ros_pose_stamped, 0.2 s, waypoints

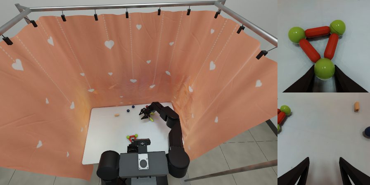R 502 -11 67, -25 76 -60, 95 32 2, 53. L 229 75 16, 72 -2 -70, -4 -100 -2, 33. Camera -117 26 1252, 63 -2 -78, -3 -100 -1
right_pose: {position: {x: 0.5016, y: -0.0106, z: 0.0669}, orientation: {x: -0.517, y: -0.731, z: -0.265, w: 0.358}}
right_gripper: {position: 0.0527}
left_pose: {position: {x: 0.2293, y: 0.0748, z: 0.0164}, orientation: {x: -0.921, y: 0.023, z: -0.388, w: 0.001}}
left_gripper: {position: 0.0333}

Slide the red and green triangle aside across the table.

right_pose: {position: {x: 0.5018, y: -0.0105, z: 0.0673}, orientation: {x: -0.517, y: -0.731, z: -0.265, w: 0.358}}
right_gripper: {position: 0.0540}
left_pose: {position: {x: 0.2162, y: 0.0716, z: 0.0175}, orientation: {x: -0.923, y: 0.018, z: -0.384, w: -0.005}}
left_gripper: {position: 0.0230}
